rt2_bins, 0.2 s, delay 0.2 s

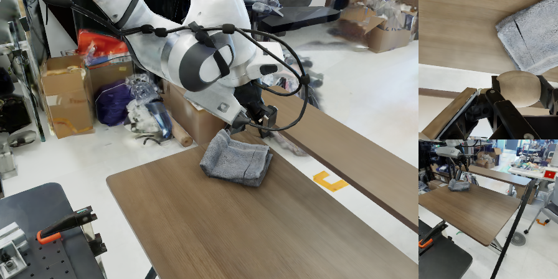R 739 154 168, 38 9 -92, -21 98 1, 46. Camera 288 -429 625, 41 72 -55, 87 -49 0

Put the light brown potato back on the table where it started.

0 113 133 123 128 130 131 241
